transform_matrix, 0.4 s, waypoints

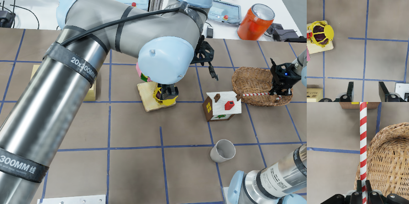R 506 -518 173, 0 1 -100, 100 7 0, 8. L 338 73 434, -1 0 -100, -100 -7 1, 40. Camera 1 199 954, 49 -16 -86, -8 -99 14
right matrix: -0.071 0.997 0.001 0.506 0.997 0.071 0.006 -0.518 0.006 0.001 -1.000 0.173; gripper: 0.008
left matrix: 0.075 -0.997 -0.005 0.338 -0.997 -0.075 -0.002 0.073 0.001 0.005 -1.000 0.434; gripper: 0.040

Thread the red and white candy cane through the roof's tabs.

right matrix: -0.070 0.998 -0.002 0.504 0.998 0.070 -0.001 -0.513 -0.001 -0.002 -1.000 0.173; gripper: 0.000
left matrix: 0.068 -0.998 -0.009 0.338 -0.998 -0.068 0.011 0.073 -0.011 0.008 -1.000 0.434; gripper: 0.039
